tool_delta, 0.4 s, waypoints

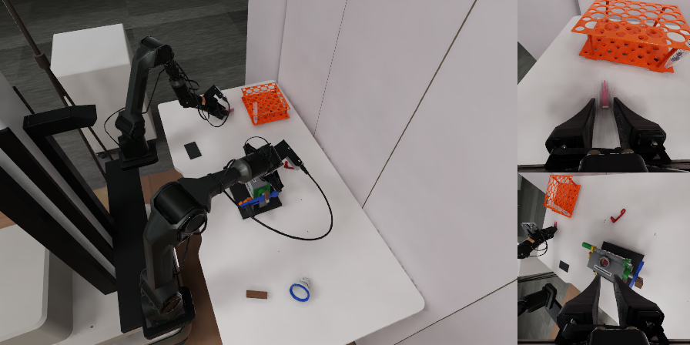R 11 760 622, -5 84 53, 63 44 -63, 21. L -155 942 1116, 65 65 40, 53 -1 -85, 29. Camera 959, 0 78 63, 100 0 0

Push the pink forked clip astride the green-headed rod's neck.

R500500500500500500499 L506500506501501500501
